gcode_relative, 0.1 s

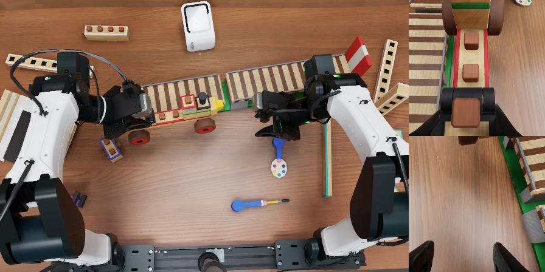R 301 -117 132, 1 68 -73, 100 -6 -5, 44. L 311 156 175, 10 -71 -70, -99 -15 2, 31. Camera 22 33 910, 31 -2 -95, -3 -100 1

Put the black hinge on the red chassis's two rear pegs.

T1 G91 G1 X0.5 Y0.0 Z0.7 A0.0 B0.0 C0.0 S43.8
T2 G91 G1 X13.7 Y5.5 Z3.7 A0.1 B0.0 C0.2 S0.0
